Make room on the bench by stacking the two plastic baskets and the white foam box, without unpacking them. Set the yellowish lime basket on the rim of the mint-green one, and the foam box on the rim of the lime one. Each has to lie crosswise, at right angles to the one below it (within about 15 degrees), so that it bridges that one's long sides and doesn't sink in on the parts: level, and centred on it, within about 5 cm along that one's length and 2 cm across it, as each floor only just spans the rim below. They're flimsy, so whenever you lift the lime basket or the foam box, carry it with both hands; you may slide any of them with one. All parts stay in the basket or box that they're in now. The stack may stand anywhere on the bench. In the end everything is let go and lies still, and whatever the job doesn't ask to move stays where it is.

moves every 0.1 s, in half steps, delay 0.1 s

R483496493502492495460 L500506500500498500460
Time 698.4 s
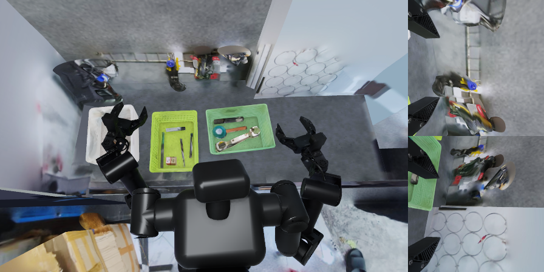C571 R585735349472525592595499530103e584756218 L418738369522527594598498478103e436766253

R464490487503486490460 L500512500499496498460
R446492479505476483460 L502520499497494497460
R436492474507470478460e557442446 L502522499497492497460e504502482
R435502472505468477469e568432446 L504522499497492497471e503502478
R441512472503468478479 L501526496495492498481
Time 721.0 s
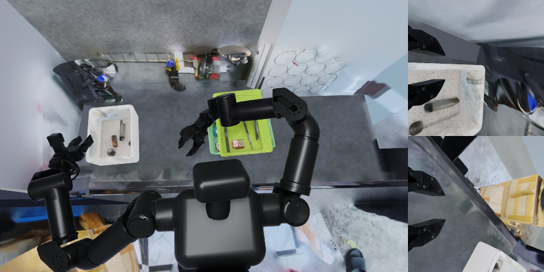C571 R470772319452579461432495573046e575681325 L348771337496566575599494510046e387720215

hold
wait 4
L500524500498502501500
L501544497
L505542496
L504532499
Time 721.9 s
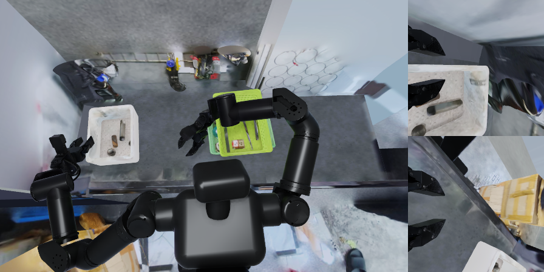C571 R470772319452579461432494573046e575682326 L348776337496567575599495509046e387720215

L503528501
L504530499
L504526499
L502520499
L502518499
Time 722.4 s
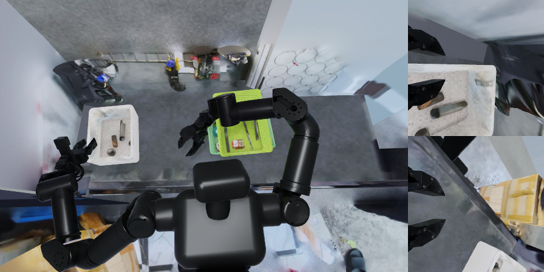C571 R470772319452579461432494573046e575682326 L348782337497567574599495509046e388722216

L502516499
L502516499
L502516499
L502512499
L502506499498500501466
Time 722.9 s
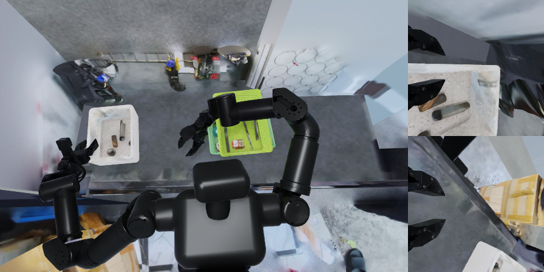C571 R470772319452579461432494573046e575682326 L349786337497567574599495509046e388723216

L500502500498500501466
L501500502500500500474
L501500502500500500491
hold
hold
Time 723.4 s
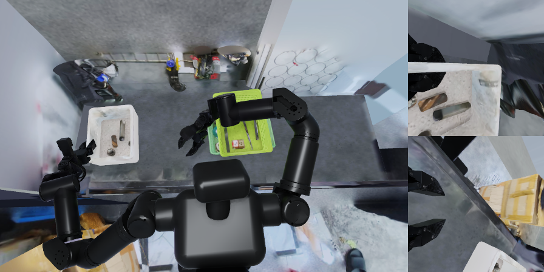C571 R470772319452579461432494573046e575682326 L349786337497567574599495509015e388723216

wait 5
L508496499501502502500
L515490501499504504500
L529492504499510503500
L541494509501516502500
L555496512502522499500
L563498511500526500500
